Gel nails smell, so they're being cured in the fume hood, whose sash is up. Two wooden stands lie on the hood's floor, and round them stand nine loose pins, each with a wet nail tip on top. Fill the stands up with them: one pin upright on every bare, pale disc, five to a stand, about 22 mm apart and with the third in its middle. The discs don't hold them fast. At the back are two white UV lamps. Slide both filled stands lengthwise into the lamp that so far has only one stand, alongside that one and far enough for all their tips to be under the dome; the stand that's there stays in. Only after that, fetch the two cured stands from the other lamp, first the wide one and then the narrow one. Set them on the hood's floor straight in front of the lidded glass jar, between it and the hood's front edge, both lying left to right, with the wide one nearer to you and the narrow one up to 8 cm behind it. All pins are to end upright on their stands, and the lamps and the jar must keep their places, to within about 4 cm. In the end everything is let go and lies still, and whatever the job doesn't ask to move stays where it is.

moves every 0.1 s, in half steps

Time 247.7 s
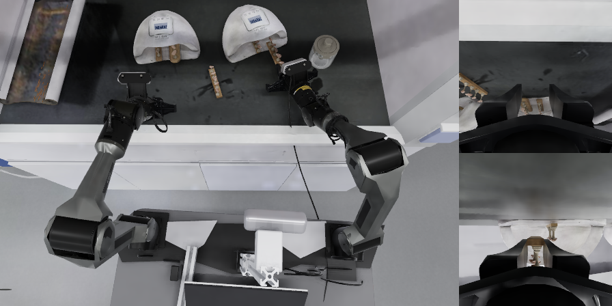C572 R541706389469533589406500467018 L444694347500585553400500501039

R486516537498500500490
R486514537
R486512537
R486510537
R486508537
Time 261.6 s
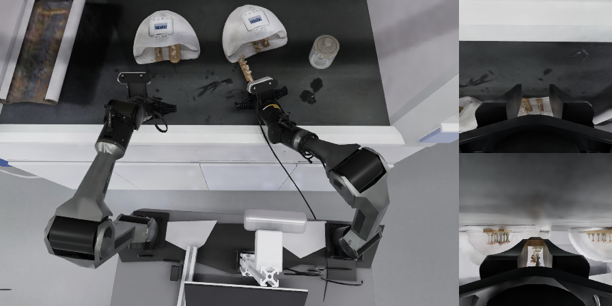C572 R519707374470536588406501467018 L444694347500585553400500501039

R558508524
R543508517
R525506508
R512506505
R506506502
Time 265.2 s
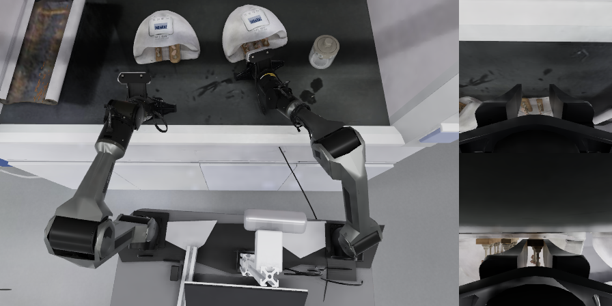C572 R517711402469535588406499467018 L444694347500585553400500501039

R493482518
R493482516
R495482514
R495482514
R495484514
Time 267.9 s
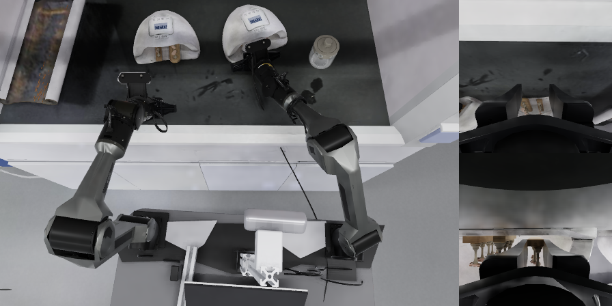C572 R514710409468536588406500466018 L444694347500585553400500501039

hold
hold
hold
R500504500
hold
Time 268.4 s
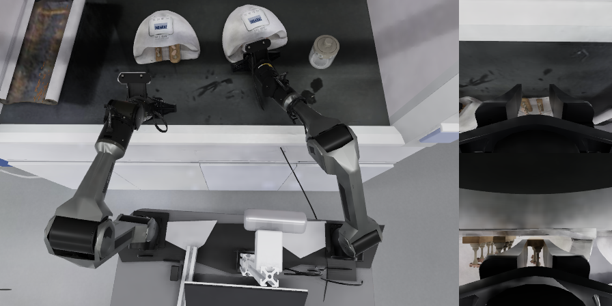C572 R514710409468536588406500466018 L444694347500585553400500501039

R500504500
R500504502
R500504502
hold
hold
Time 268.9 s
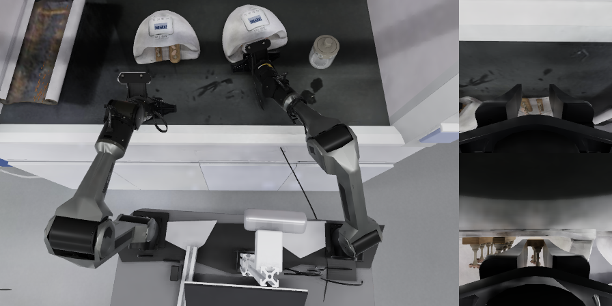C572 R514711409468536587406500465018 L444694347500585553400500501039

R500504502502502500514
R500502502502502500510
R503502492502502500506
R505504482
R508502475
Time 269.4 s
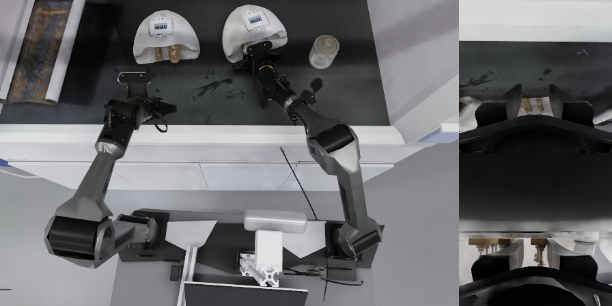C572 R516711408469535588406500467028 L444694347500585553400500501039

R506494474
R510488465
R511484459
R519480447
R524476438
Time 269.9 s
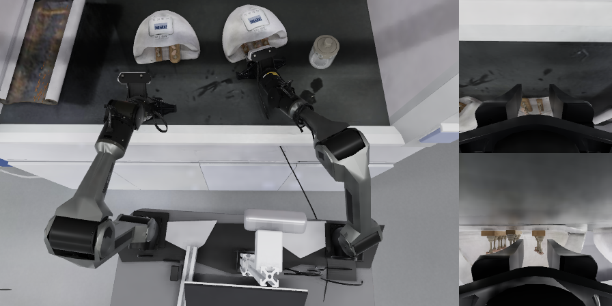C572 R519708399469536588406500467028 L444694347500585553400500501039

R541472421498496498505
R554470410498494498505
R570470401496492498506
R590472402494494498500
R617478418486506495506
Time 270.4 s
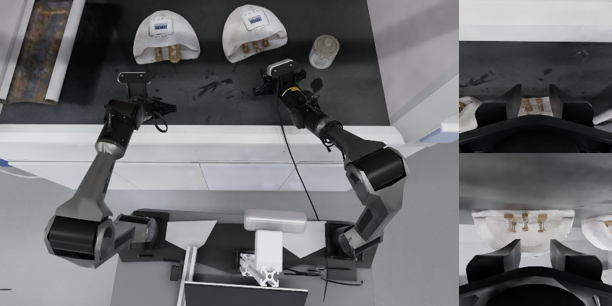C572 R532698380466537586407500463036 L444694347500585553400500501039

R636484435477518491505
R653496448467528488500 L506500528504500500500
R665508451459534489500 L514498553508498499500
R664518441453536491500 L525500599516494499507
R660524429451538493500 L533500632522492501507
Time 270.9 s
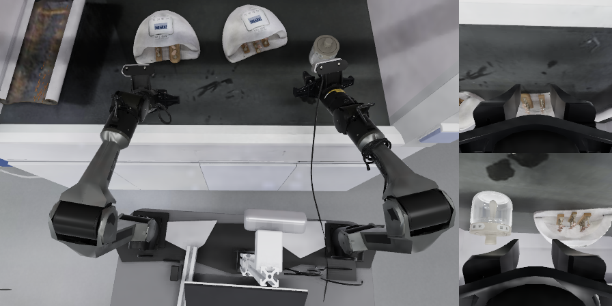C572 R563688368485552584402501482039 L447695357499583556400500499044

R648528410450538495500 L536502654528490500509
R643530396448536497500 L539502660528490502506
R628534379448536499500 L536502650528490500506
R616536368446534502500 L535498642528492500500
R593540366446532508500 L525494605524494500500
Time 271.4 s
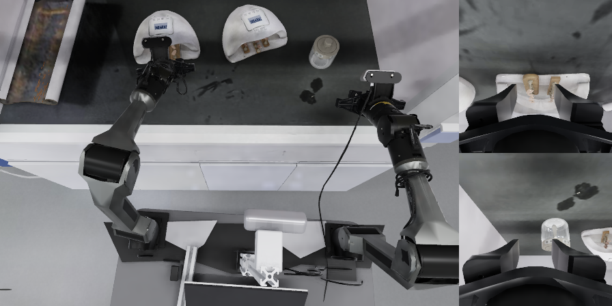C572 R590682345506570572400501508039 L454701387494575566400500491053

R579542366447530510500 L517488573520498501500
R551546394454522509500 L506478538516500501500
R533546422460516509500 L503470518512502501500
R515548459468508508500 L501464508510502501500
R507550482474504508500 L500462504510502501500
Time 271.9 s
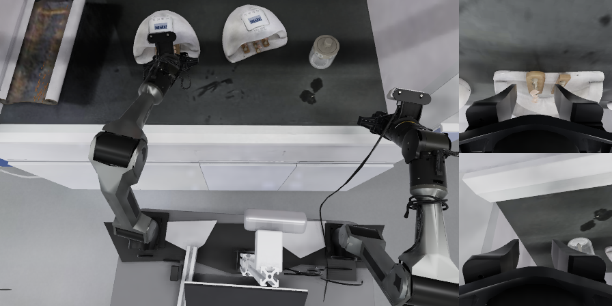C572 R600680328513579560402500521039 L455704393493572569401500489053

R502550494476502506500 L500462504510502501500
R500548498478500505500 L500464502510502501500
R498550498478500507500 L500466502508502501500
R498550498478500507500 L500472502506502502500
R500546500480500505500 L500482500
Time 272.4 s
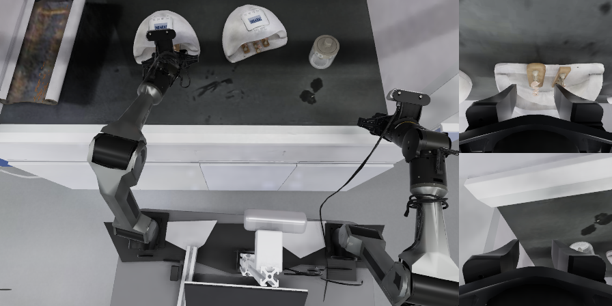C572 R600683327513581557402500521039 L456700394493570571401500490053

R500536502484500505500 L500492500
R500522500490500503500
R500510500
hold
hold
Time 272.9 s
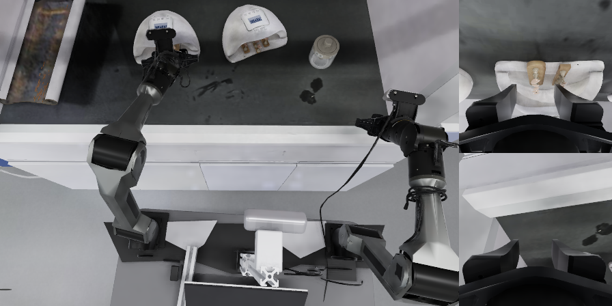C572 R600686327511585552402500522039 L456699394493569572400500491053

hold
hold
L499510510
L497518520
L496530528
L494540532
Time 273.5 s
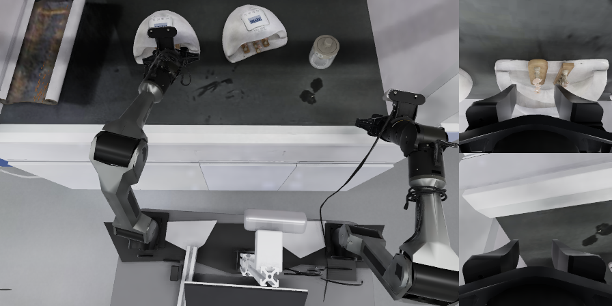C572 R600686327511585552402500521039 L456700396493569572400500491053

L494542534
L492540537
L492538535
L492536533
L493528522
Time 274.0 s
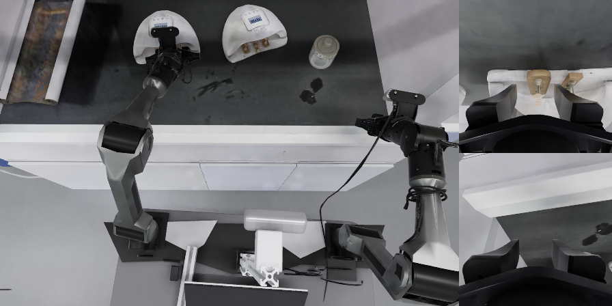C572 R600686327511585552402500522039 L455708402493570571400499491053

L493520516
L495516510
L494516506
L494514504
L494510502
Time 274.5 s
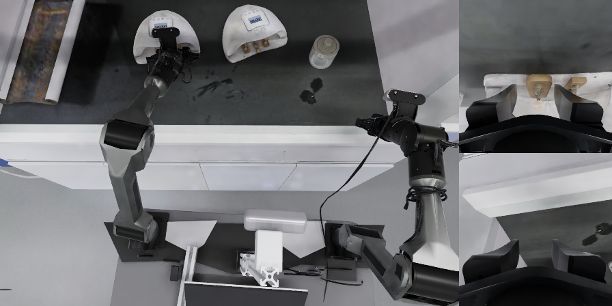C572 R600686327511585552402500522039 L455710404493569572400498492053

L494510500
L494510500
L494510498
L494510498
L494510498
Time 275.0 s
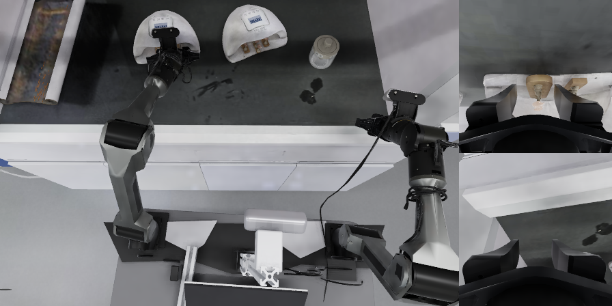C572 R600686327511585552402500522039 L455710404493569572400499491053

L496508498
L498508498
L498504498
hold
hold
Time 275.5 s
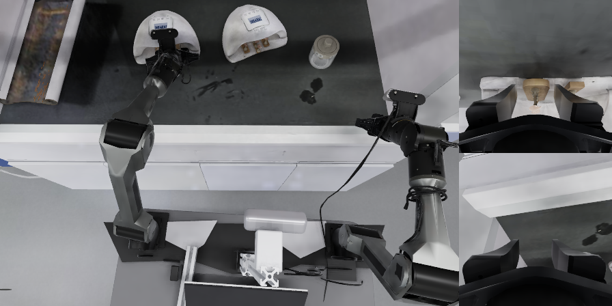C572 R600686327511585552402500522039 L454711404493569572400499490053

hold
hold
L502500500502500500482
L502500500502500500482
L500500500500500500490
hold
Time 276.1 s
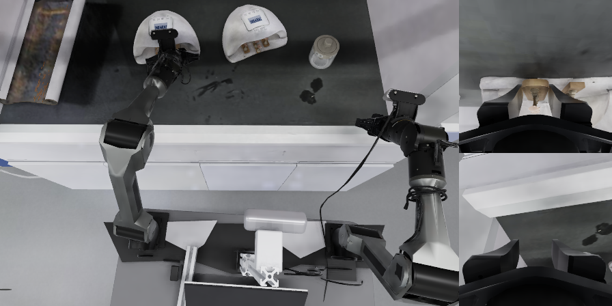C572 R600686327511585552402500522039 L454712404493569572400500490036

L500500500500500500487
L500500500500500500487
L501492488500500500488
L502484474500500500489
L506486445498500500489
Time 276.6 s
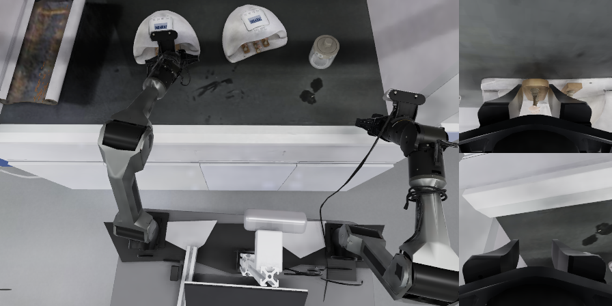C572 R600686327511585552402500522039 L454711403493569572400500490035

L509486423
L512488409
L514488405
L520490406
L524492406
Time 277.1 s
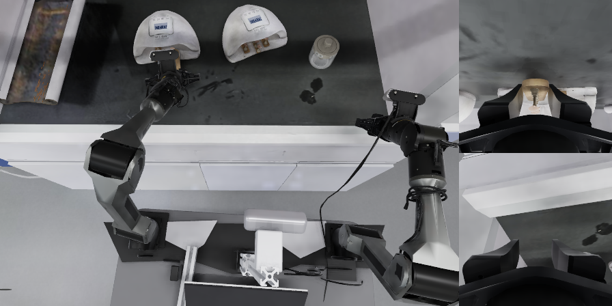C572 R600686327511585552402500522039 L457709382493570571400500491035

L553494420502516500490
L578498435500532500490
L613500452500550502490
L634502459500560504490
L620504468500552504490
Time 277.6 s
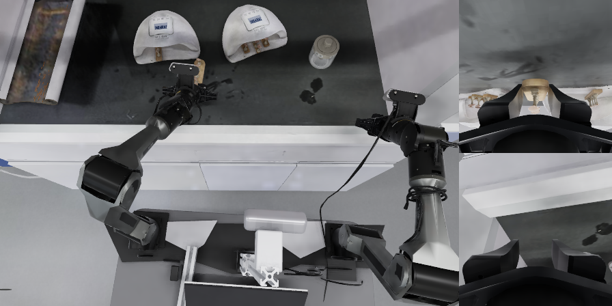C572 R600686327511585552402500522039 L476707371514568572402500518035

L599506475498544504490
L571504483498530502490
L558504492500524500490
L552504497500518498490
L550504499500518498490
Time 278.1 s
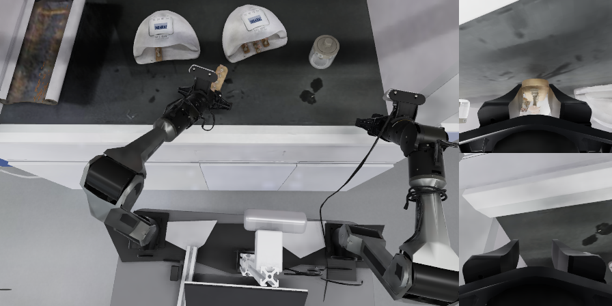C572 R600686327511585552402500522039 L488707366526570567407498538035

L556502496500518498490
L560502496500522496490
L554502498500518496490
L546502501502516496490
L542500501502512496490
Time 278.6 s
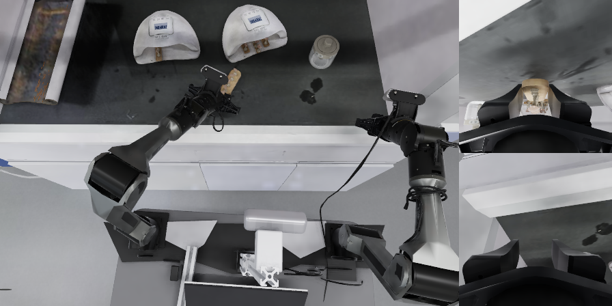C572 R600686327511585552402500522039 L496708364534571562413498549035

L540500503502512496490
L548498501502514494490
L556498498502518494490
L556498498502518496490
L552500499502516496490
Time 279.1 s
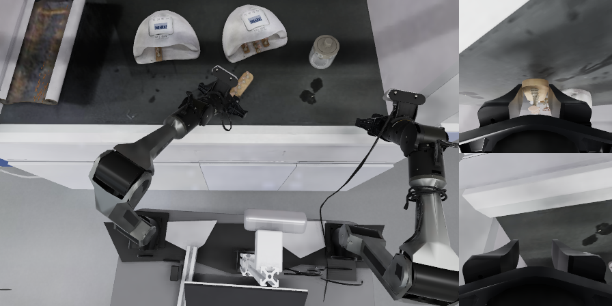C572 R600686327511585552402500522039 L504707362541570558420498560035

L550498499500514496490
L550498499500514496490
L562494496500520496490
L574492493502526494490
L607490483502540496490
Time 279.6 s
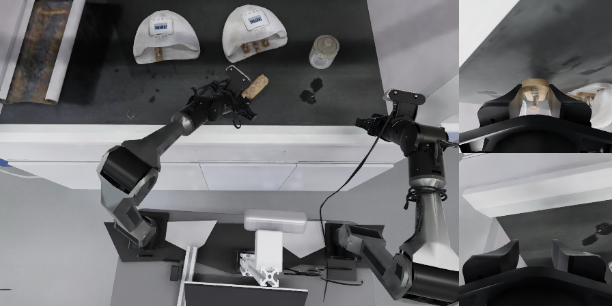C572 R600686327511585552402500522039 L514707361550570551431498572035

L635488475500552496490
L652486466498560496490
L656486462498562496490
L656490458496564496490
L657492454496564494490
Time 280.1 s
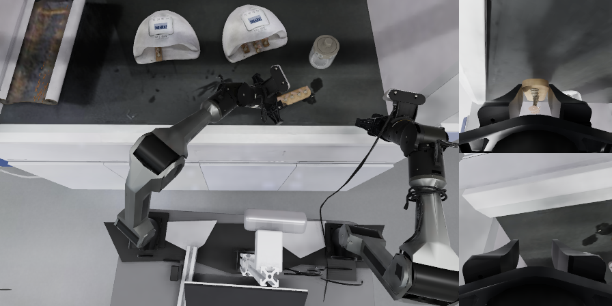C572 R600686327511585552402500522039 L543706356566571526467496594035

L627494458494552494490
L600492461494540494490
L578486467491530493490
L572478469493528492490
L564488470493526492490
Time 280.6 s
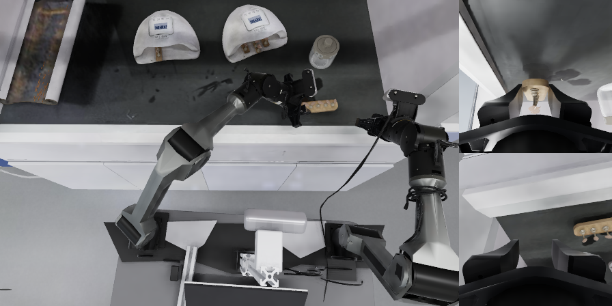C572 R600686327511585552402500522039 L560709352569571509492496600035

L558500470493524492490
L540510473491514493490
L527514478491508493490
L517496481493504490490
L517492481493502490490
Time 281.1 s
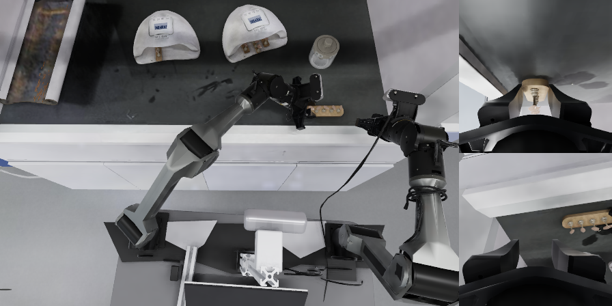C572 R600686327511585552402500522039 L566713351569572503501495600035

L515492481491502491490
L513490479489502493490
L513490479489502493490
L511488479489502493490
L511490481490502495490
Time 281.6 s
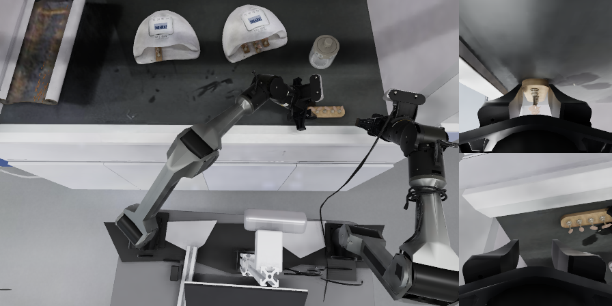C572 R600686327511585552402500522039 L567714350571570501501497600035

L507488486494502496490
L505488490
L504488496
L502488500
L500490504
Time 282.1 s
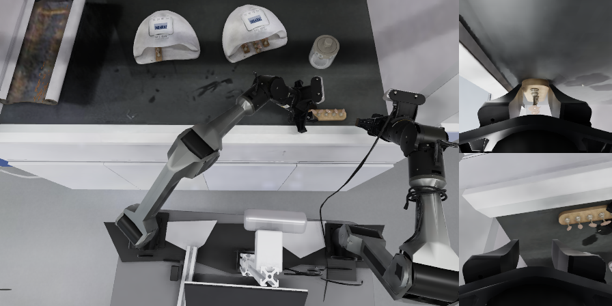C572 R600686327511585552402500522039 L567714348571570498502500600035

L500490504
L500490504
L500492504
L500494504
L500494502
hold
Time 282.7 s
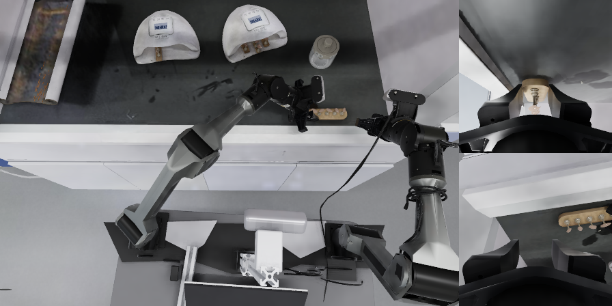C572 R600686327511585552402500522039 L568713348572570499502500600035

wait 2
L498504500
L500508500
L500508500
L500506502
L500506502500500500514
L500506502500500500511
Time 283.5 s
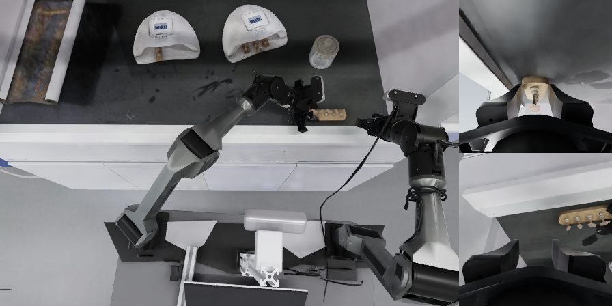C572 R600686327511585552402500522039 L568713348572570499502500600042

L498506502500500500507
L498506502
L498506502
L500506500
L474494502
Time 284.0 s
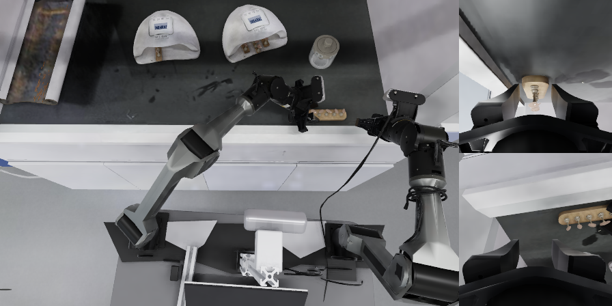C572 R600686327511585552402500522039 L567713348572569498502500600045

L448480501
L417470512502490500500
L397464525502478498500
L375472544502458498500
L359482557500444498500
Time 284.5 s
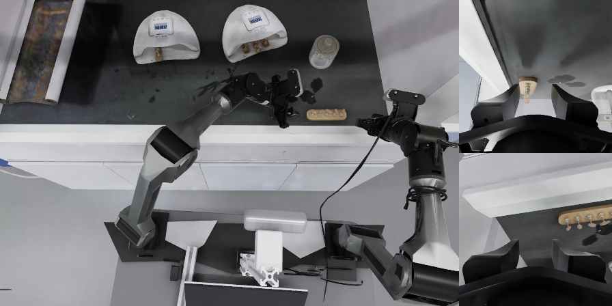C572 R600686327511585552402500522039 L551707351572569506492499600045

L348492566500434500500
L344496568498430500500
L342500569496428498500
L342502571496430500500
L340506571496430502500
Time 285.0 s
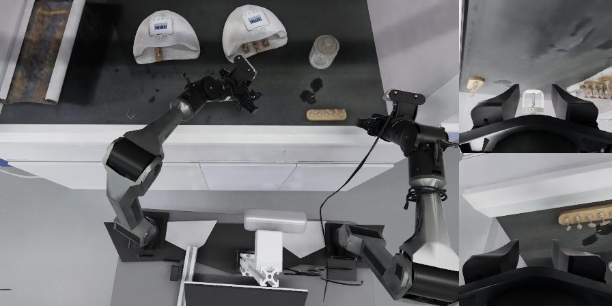C572 R600686327511585552402500522039 L516701365560567543441500581045

L338508571496430502500
L336510571498430504500
L336510571498430504500
L334506573498430504500
L334504573500430504500
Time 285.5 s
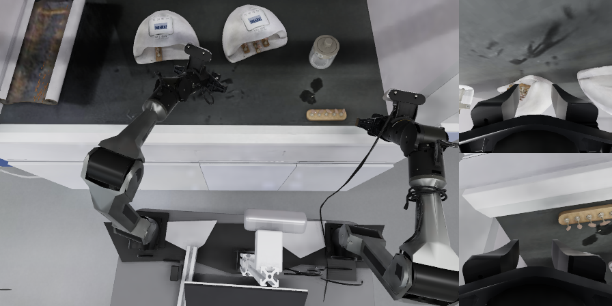C572 R600686327511585552402500522039 L486700377536569563411503546045

L333502575500430506495
L335498577502430506495
L355496574503440508500
L374506564501448508500
L417518548501468510500
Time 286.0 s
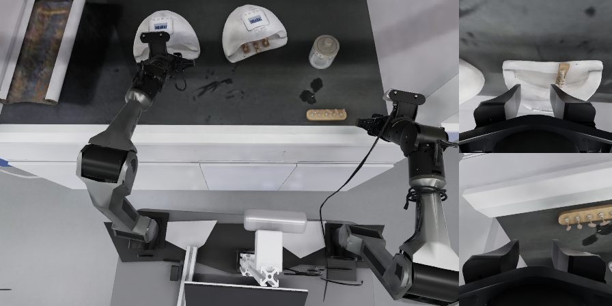C572 R600686327511585552402500522039 L455696389503569572400505499041

L448522533501482510500
L474520524501496512500
L485518519499502512500
L491516517499504514500
L493518516499504514500
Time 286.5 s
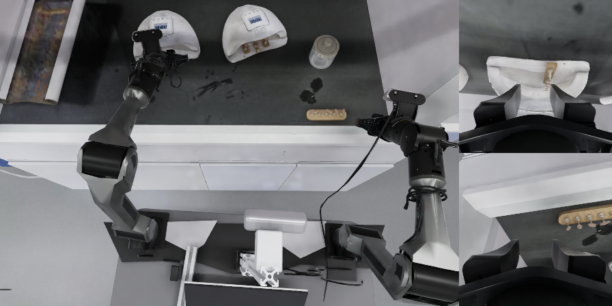C572 R600686327511585552402500522039 L449697391496569572401506489041

L493518514501506514500
L495518516501506514500
L497512512501506512500
L499504510503504508500
L501498508
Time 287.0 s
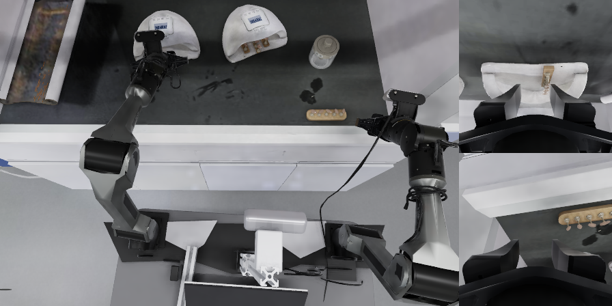C572 R600686327511585552402500522039 L448699392493570571400500491041

L502496504
L502498502
hold
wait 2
L482520505
L465538510
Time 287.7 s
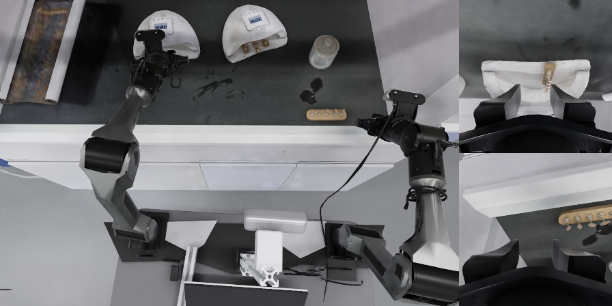C572 R600686327511585552402500522039 L449699393494569573400500492041

L459544517
L459546521
L474536526
L486524531
L492514535
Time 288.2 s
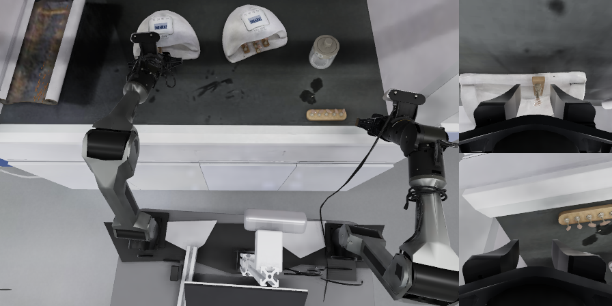C572 R600686327511585552402500522039 L442708399493569572400499492041

L492512535
L493510522
L493506514
L494506506
L494504504
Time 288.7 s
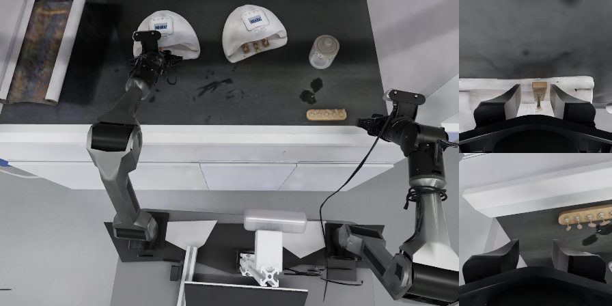C572 R600686327511585552402500522039 L442711402494570571400499492041

L494502502
L492498501
L492498499
L492498499
L492498499
L492498499
L494498498
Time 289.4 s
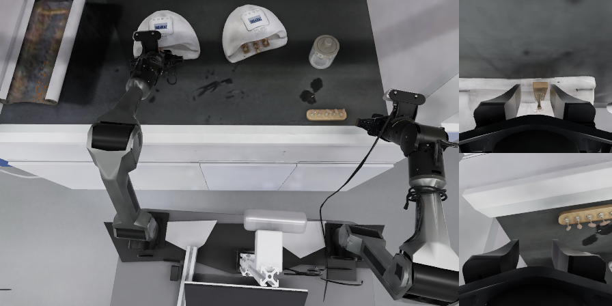C572 R600686327511585552402500522039 L442711403494569572400499492041

L496498498
hold
hold
hold
hold
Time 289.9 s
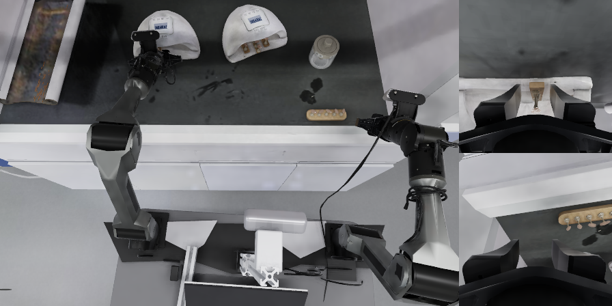C572 R600686327511585552402500522039 L441712403494569572400500491041

L502500498500500500478
L500500498500500500478
L500502498500500500489
hold
L500500498500500500488
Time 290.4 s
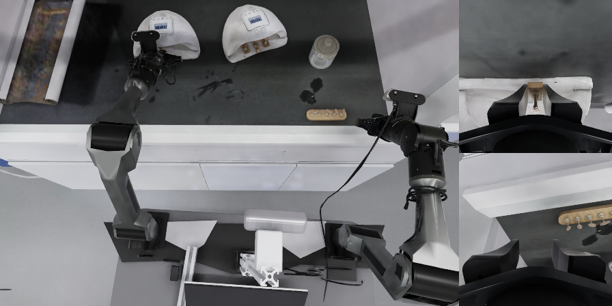C572 R600686327511585552402500522039 L441712403494569572400500492020

L500500498500500500488
L501492488500498500490
L500484476500498500490
L505486450500500500490
L509488429
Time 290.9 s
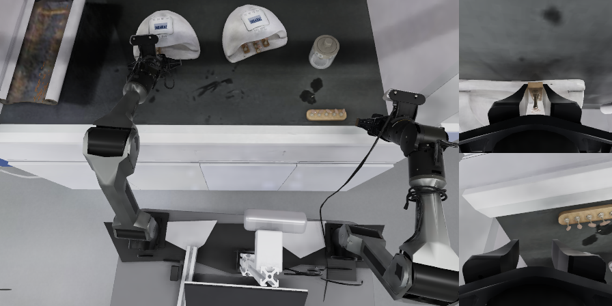C572 R600686327511585552402500522039 L441711397493570571400500491020

L512490415
L514492411502500500490
L516494411
L518498411
L547500425500514500490
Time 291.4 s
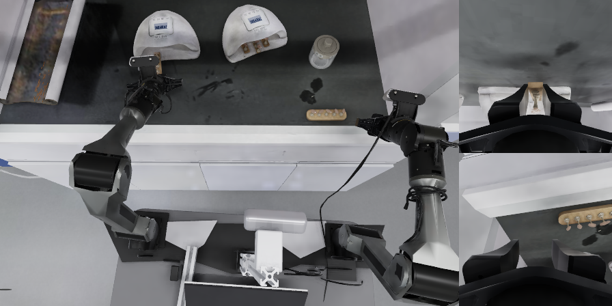C572 R600686327511585552402500522039 L444708378494569573400500491020

L572502439498526502490
L584504462496532502490
L581508481496530504490
L575512489496528504490
L574512493496526502490
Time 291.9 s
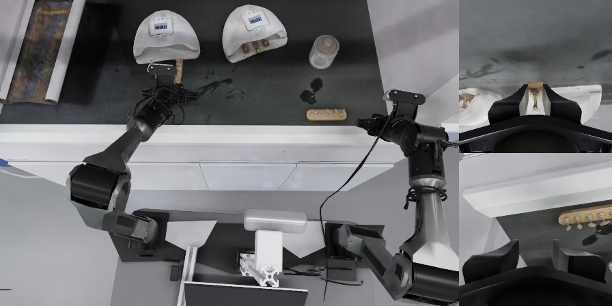C572 R600686327511585552402500522039 L460707371508568573401500512020

L576510495496528502490
L578510497498528502490
L568508502498524502490
L558510504498520500490
L551510507498516500490
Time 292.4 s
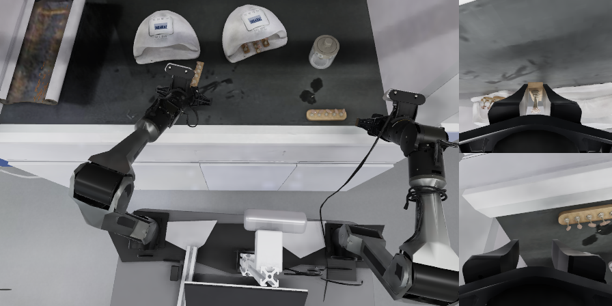C572 R600686327511585552402500522039 L472706368520569570404499528020

L549512507498516500490
L547510507498514498490
L547510507498514498490
L546510505500514498490
L548510505500514500490
